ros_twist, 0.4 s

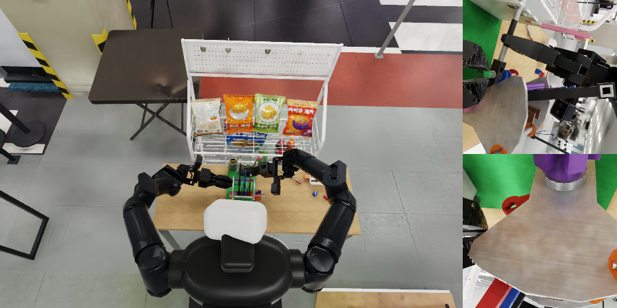R 503 -36 99, 10 87 -49, -7 50 86, 8. L 450 6 95, -10 -97 -24, -97 3 26, 13. Camera -112 20 1347, 50 -1 -86, 0 -100 1

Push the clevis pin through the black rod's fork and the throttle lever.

right_twist: {linear: {x: 0.000, y: 0.000, z: 0.000}, angular: {x: 0.00, y: 0.00, z: 0.00}}
right_gripper: {position: 0.000}
left_twist: {linear: {x: 0.005, y: 0.004, z: -0.001}, angular: {x: 0.01, y: -0.01, z: 0.01}}
left_gripper: {position: 0.028}
